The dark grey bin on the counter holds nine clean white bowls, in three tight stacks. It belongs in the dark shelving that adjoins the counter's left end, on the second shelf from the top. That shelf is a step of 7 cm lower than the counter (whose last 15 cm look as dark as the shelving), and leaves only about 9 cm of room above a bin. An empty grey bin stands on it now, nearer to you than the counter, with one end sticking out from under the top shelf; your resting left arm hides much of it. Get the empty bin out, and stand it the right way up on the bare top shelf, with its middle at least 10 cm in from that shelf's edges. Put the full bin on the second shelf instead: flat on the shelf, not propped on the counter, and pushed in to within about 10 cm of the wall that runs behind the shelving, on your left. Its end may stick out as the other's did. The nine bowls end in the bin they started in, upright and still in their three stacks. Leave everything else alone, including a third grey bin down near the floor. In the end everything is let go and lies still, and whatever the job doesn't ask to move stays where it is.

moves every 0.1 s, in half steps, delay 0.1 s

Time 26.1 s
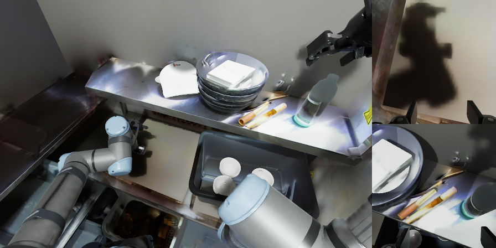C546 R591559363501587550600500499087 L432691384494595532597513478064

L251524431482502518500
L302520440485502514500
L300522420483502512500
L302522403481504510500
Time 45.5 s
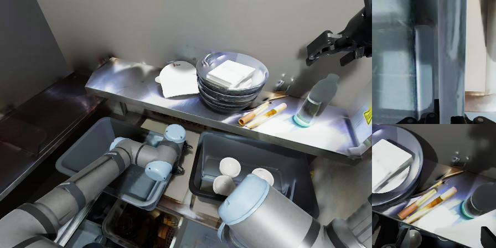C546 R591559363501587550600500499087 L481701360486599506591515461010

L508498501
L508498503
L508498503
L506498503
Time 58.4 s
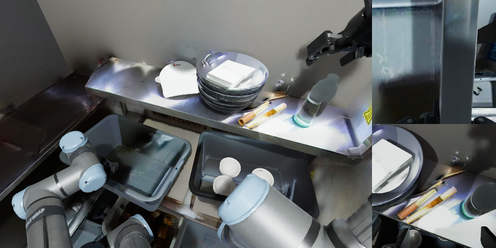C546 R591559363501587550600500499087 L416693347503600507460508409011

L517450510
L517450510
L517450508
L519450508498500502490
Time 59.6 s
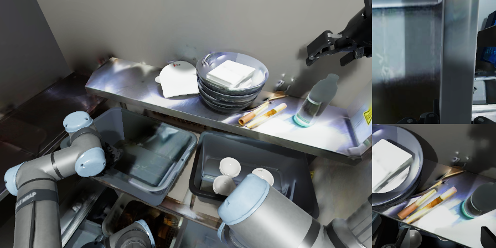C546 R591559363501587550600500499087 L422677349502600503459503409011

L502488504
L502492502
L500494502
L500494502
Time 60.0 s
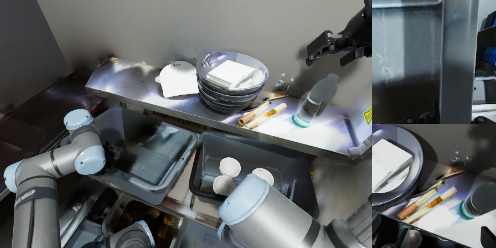C546 R591559363501587550600500499087 L422676349502600503459503409011

L500494502
L500494502
L500494502
L500494502
L500496502
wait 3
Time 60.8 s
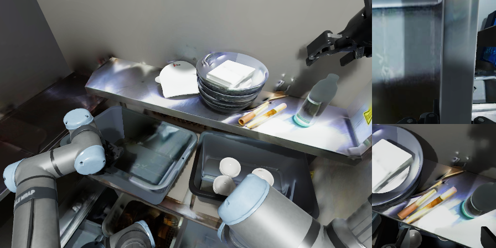C546 R591559363501587550600500499087 L422676349501600503459503409011

hold
L496494498
L485474496494500505490
L468444487489500507490
L449406476481498512490
L433370463476496517490
L418334447468496522490
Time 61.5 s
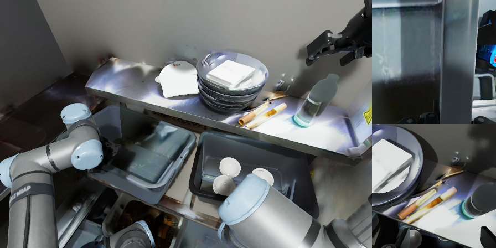C546 R591559363501587550600500499087 L418668348498600498459498409011

L410302432463496526490
L406278414459496529490
L428324430468498522490
L430316417466498522490
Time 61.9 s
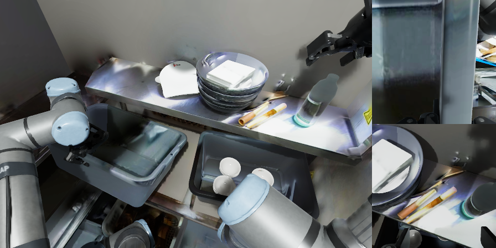C546 R591559363501587550600500499087 L408644340487598483462480410011

L435310407464498522490
L434294395460500525490
L437286384458500525490
L445294383460502525490
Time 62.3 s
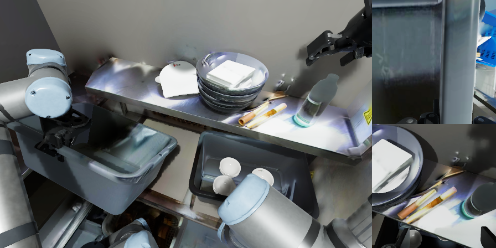C546 R591559363501587550600500499087 L400621329478593470465464414010

L456316392464502520490
L465348407470502517490
L476388430477502513490
L483428454485502508490
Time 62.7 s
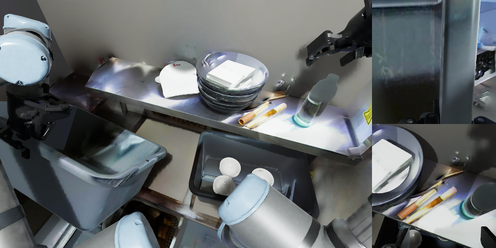C546 R591559363501587550600500499087 L395600317471586458468449420010

L489460473491500505490
L492480487494500503490
L495492492
L498496496
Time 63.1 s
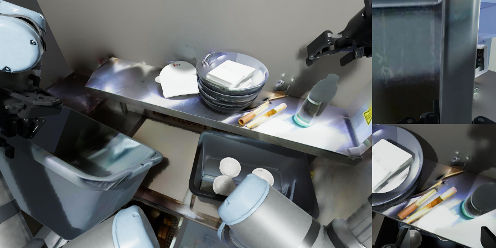C546 R591559363501587550600500499087 L394595314469584455469446422010

hold
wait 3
L492504505502494500490
L478510521510478501490
L454520541522454502490
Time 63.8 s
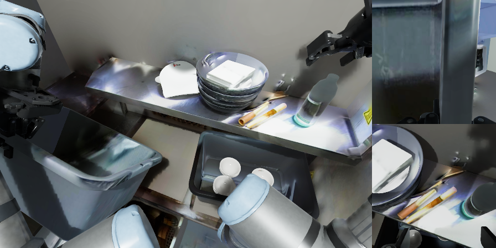C546 R591559363501587550600500499087 L394595314469583454470446421010

L421530567539424504490
L379538586551396506490
L332542595561372509490
L287542592568354513490
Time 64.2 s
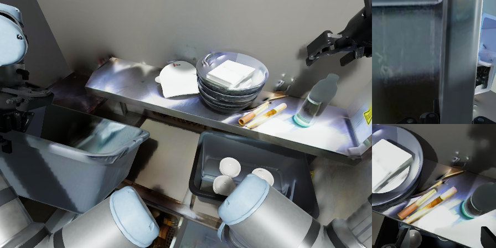C546 R591559363501587550600500499087 L384599322482590460500460408010

L245540577572344514490
L290530552556378512490
L274524527554380512490
L269518502552386512490
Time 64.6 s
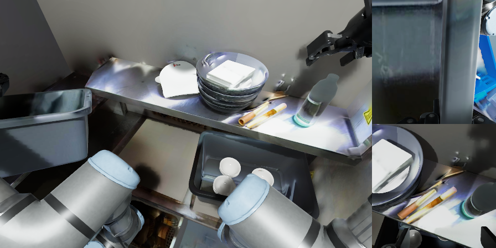C546 R591559363501587550600500499087 L357603331495598479554485417010

L263514482550388513490
L277510469546398513490
L321506466535420510490
L378502471525446507490
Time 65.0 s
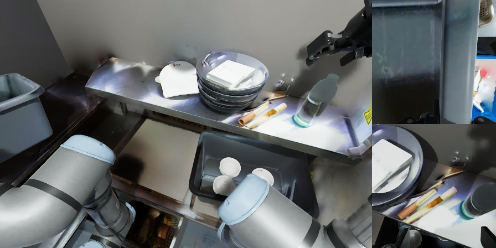C546 R591559363501587550600500499087 L330605329496600497585502448010

L428500482515468506490
L461498490508484503490
L479498496504492504490
L490498499
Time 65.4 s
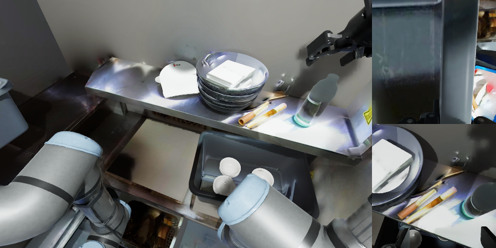C546 R591559363501587550600500499087 L322606327494600502591506460010

L494498501
L496498500
hold
hold
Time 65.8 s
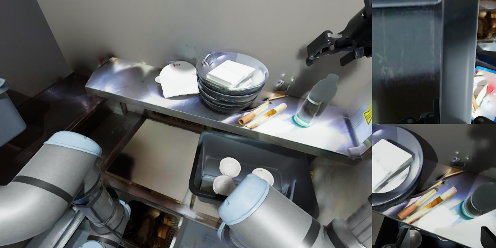C546 R591559363501587550600500499087 L321606327494600502592507460010

hold
hold
L500510502
L498522502
L496534504
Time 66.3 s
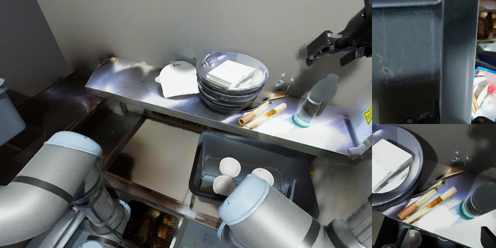C546 R591559363501587550600500499087 L321606327493600503592507461010

L496538504500500502490
L496542504
L497544506
L497546506502500502490
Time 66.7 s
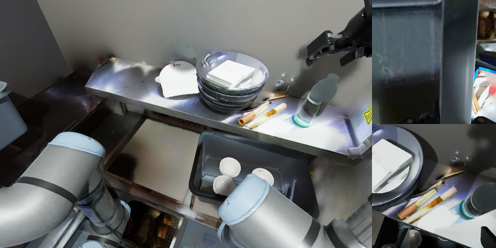C546 R591559363501587550600500499087 L320611327493600503592508461010

L497548506
L495548507502500504490
L494548505
L496542504
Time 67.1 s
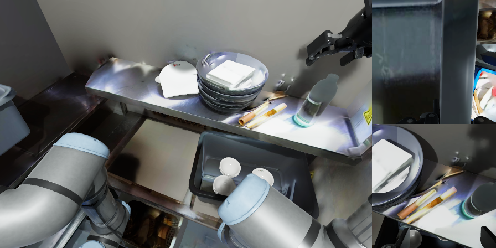C546 R591559363501587550600500499087 L320616328491600504592509461010

L496542504
L496542504
L494544505500500502490
L495546507
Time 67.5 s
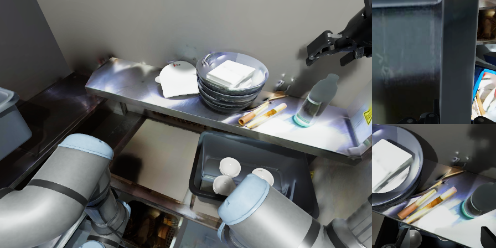C546 R591559363501587550600500499087 L319621328491599504592510461010

L495548507500500504490
L495550507
L497550506
L497548506500500504490
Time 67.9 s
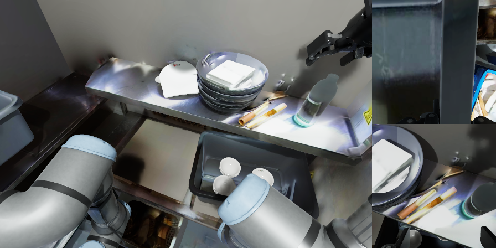C546 R591559363501587550600500499087 L318627329489599505591512461010

L498536504
L496534504
L496532504
L496532504
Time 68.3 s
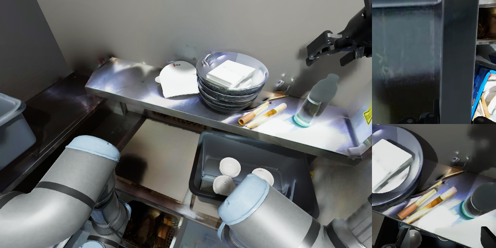C546 R591559363501587550600500499087 L318632329488599505591513461010

L496532504502500502490
L498530504
L498528504
L498526502
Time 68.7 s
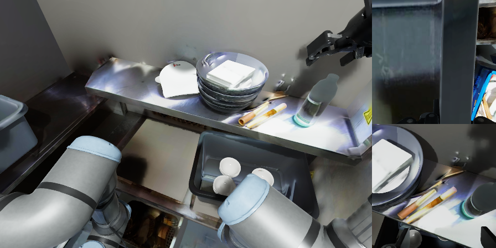C546 R591559363501587550600500499087 L317635330487599506591514461010

L498522502
L498520502
L498518502
L498516502500500502490
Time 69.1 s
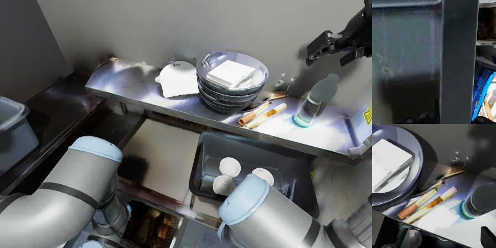C546 R591559363501587550600500499087 L317638330487599506591514462010

L498516502
L498514502
L500512502
L500512502
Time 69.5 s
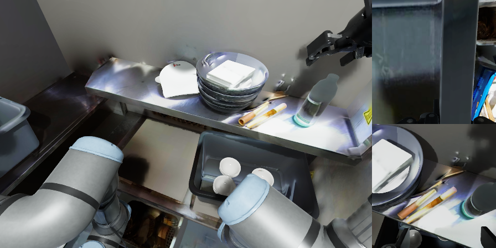C546 R591559363501587550600500499087 L317640330486599506591515462010

L500510502
L500510502
L500508502
L500508502
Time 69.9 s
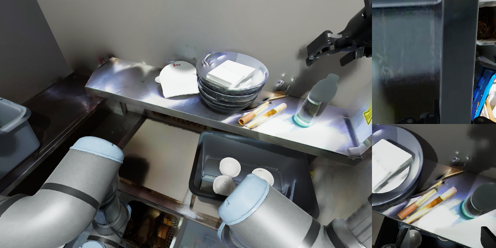C546 R591559363501587550600500499087 L317641330486599506591515462010

L500508502
L500508502
L500508504
L500508504
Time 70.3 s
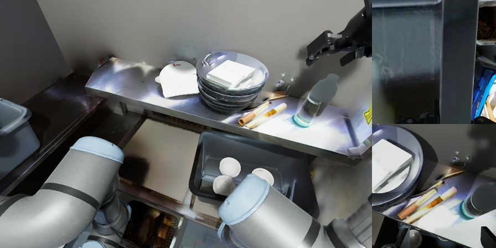C546 R591559363501587550600500499087 L317642330486599506591515462010

L500508504
L500508502
L500506502
L500506502
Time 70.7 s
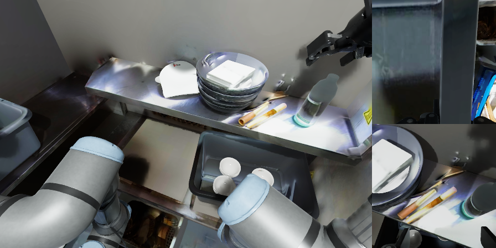C546 R591559363501587550600500499087 L317643330486599506591515462010

hold
hold
hold
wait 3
L500496500500498500540
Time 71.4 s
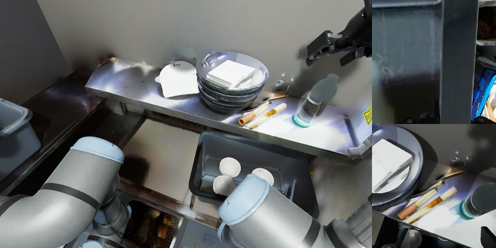C546 R591559363501587550600500499087 L317643331486599506591515462010

L500492498500498500540
L502480498500498500540
L504468498500500500540
L508462497500500500540
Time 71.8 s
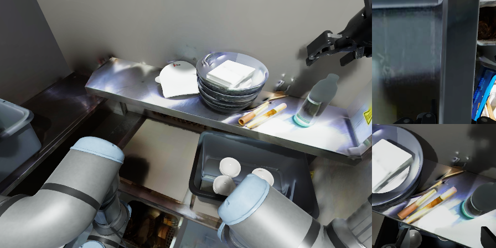C546 R591559363501587550600500499087 L316642331485599506591516462030

L509460495500500500533
L509458495500500500519
L511456495500500500513
L511454495500500498510
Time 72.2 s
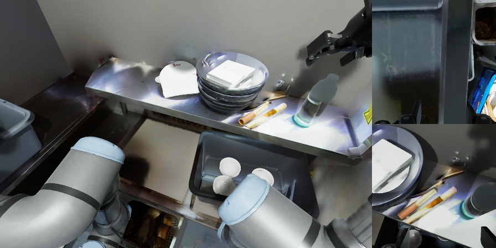C546 R591559363501587550600500499087 L317637330485599506591516462060

L511454495
L519460492
L527468491
L533474488
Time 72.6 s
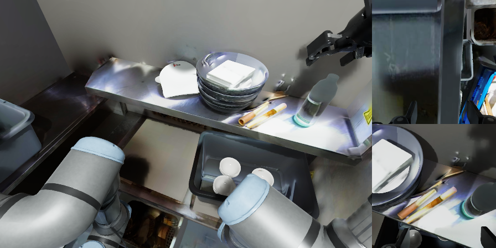C546 R591559363501587550600500499087 L319631330485599506591516462064

L539476488
L541478487
L539480488
L535484490
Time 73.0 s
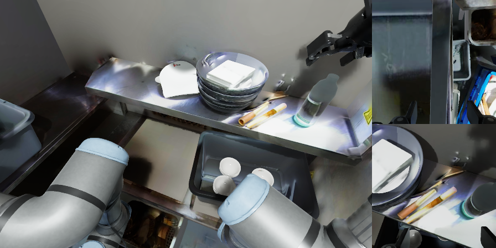C546 R591559363501587550600500499087 L323628329485599506591516462064

L533488490
L531492490
L531494490
L529498491
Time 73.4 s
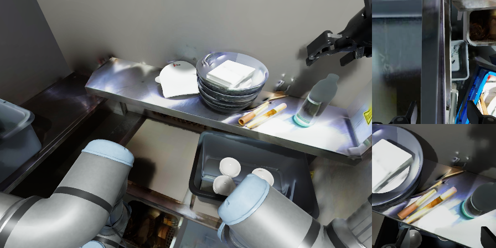C546 R591559363501587550600500499087 L327626328485599506591516462064

L527498491
L525500493
L523500493
L521502494
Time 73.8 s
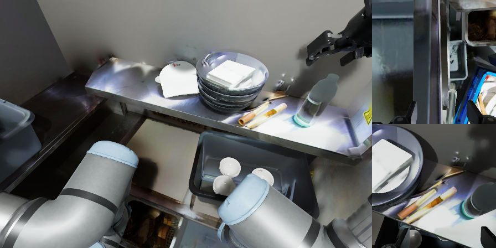C546 R591559363501587550600500499087 L330626327485599506591516462064

L519502494
L517502494
L515502494
L513502494
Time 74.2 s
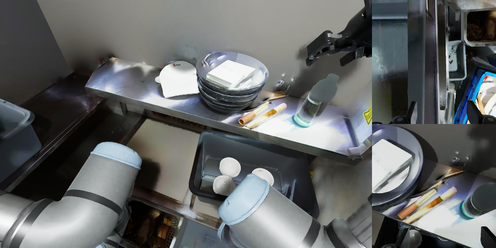C546 R591559363501587550600500499087 L332625327485599506591516462064

L512502497
L512502497
L512502497
L512502497
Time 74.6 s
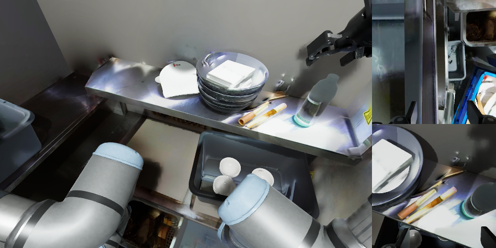C546 R591559363501587550600500499087 L333625326485599506591516462064

L512502497
L510502497
L510504497
L510504497
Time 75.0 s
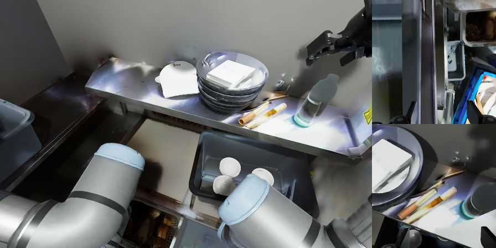C546 R591559363501587550600500499087 L334625326485599506591516462064

L509504495
L511502495
L509502495
L508502497
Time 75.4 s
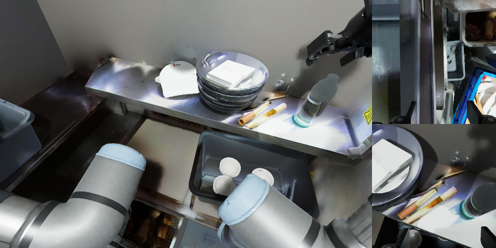C546 R591559363501587550600500499087 L335625326485599506591516462064

L506504497
L506504497
L504504498
L504504498
L504504498
L502504498
L502504498
L502504498
L502504500
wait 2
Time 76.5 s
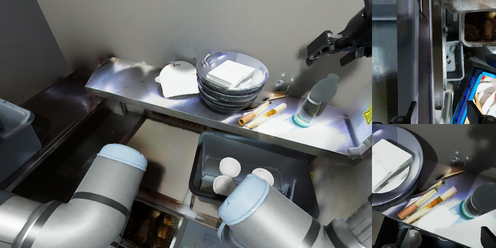C546 R591559363501587550600500499087 L336625326486599506591516462064

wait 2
L502502504500502500500
L506506517500508502500
L514514539498518502500
L525522566498532504500
L540532592499546506500
L559542618497560508500
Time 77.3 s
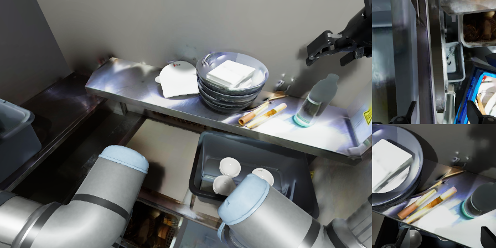C546 R591559363501587550600500499087 L338627331485599507587516454064

L580550642497572510500
L605558661497584512500
L632566676500596514500
L664574685500606516500
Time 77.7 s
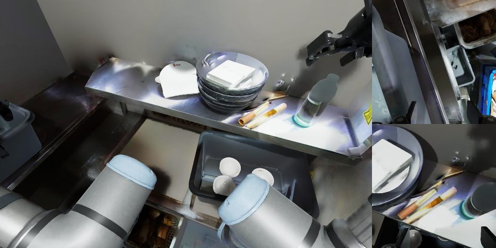C546 R591559363501587550600500499087 L348633348484598511569519430064

L635558642499584512500
L659564641500590514500
L687568638502596514500
L729578641502610516500
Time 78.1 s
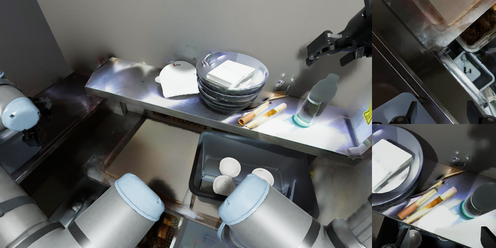C546 R591559363501587550600500499087 L366641367484597517536522409064

L689564610502588514500
L721570602504596516500
L747574587504602516500
L700558562504582514500
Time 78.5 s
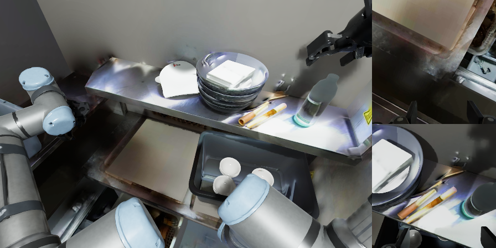C546 R591559363501587550600500499087 L392650382487596524495524403064

L735566550506594515500
L761572531508602515500
L711558519506582513500
L741566499508592513500
